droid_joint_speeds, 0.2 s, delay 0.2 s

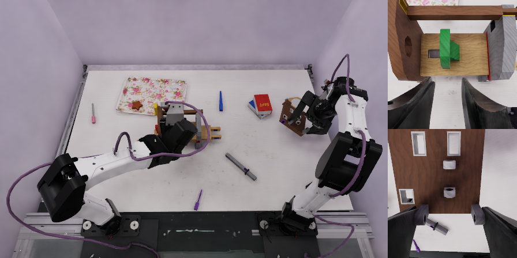R joints -22 97 82 -58 -18 12, 337 -380 144, 38 17 -91, -46 -82 -35, 76. L joints -53 82 55 -18 -44 -36, 296 85 151, 87 1 -50, 2 -100 2, 36. Camera -189 24 952, 53 -1 -85, 0 -100 0

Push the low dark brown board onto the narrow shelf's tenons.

[0.12, 0.18, 0.28, -0.40, -0.29, 0.48, 0.59, 0.00, 0.00, 0.00, 0.01, 0.00, 0.00, 0.58]
